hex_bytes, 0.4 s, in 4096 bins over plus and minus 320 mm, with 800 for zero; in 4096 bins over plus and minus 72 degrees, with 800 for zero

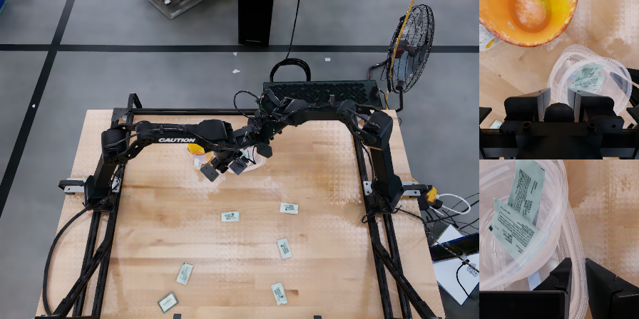R 38 999 523, -61 78 -14, -2 16 99, 8. L -35 967 433, 12 99 12, 71 -17 69, 22. Camera 1039, 0 91 42, 100 0 0

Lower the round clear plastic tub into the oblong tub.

7F6800805800800800C01801804800800800800B37
